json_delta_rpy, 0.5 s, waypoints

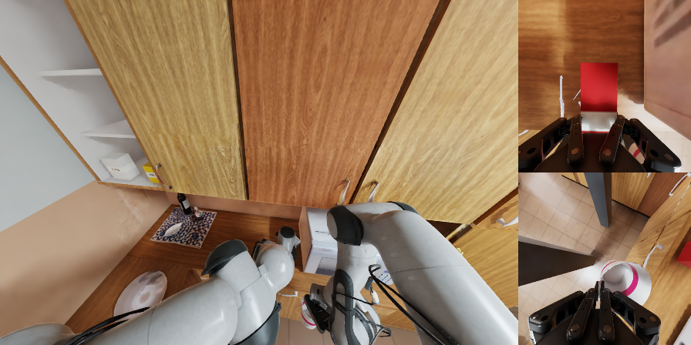R 248 -275 72, -13 12 -98, 93 35 -8, 7. L 509 -135 96, 9 -4 -99, -15 -99 3, 56. Camera 71 -9 1068, 82 3 -57, 2 -100 -2

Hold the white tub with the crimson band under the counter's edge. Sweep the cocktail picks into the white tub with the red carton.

{"right": {"position": {"x": -0.3, "y": 0.9, "z": 0.3}, "rotation": {"roll": 0.2, "pitch": 0.1, "yaw": 0.0}, "grip": 0.00}, "left": {"position": {"x": 2.9, "y": -2.8, "z": -1.7}, "rotation": {"roll": 0.0, "pitch": -0.4, "yaw": 0.1}, "grip": 0.34}}
